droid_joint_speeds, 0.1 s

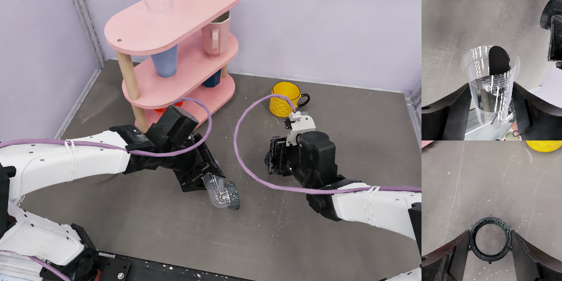R joints 30 87 34 28 5 7, 356 -112 85, 82 38 -44, 38 -92 -8, 50. L joints -39 78 47 -21 7 -72, 238 48 110, 39 -48 -79, 39 -69 61, 49. Camera -119 -18 749, 59 11 -80, 18 -98 -1

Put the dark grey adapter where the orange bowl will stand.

[0.14, -0.07, 0.44, -1.00, 0.21, 0.73, 0.89, 0.00, 0.00, 0.00, 0.00, 0.00, 0.00, 0.92]
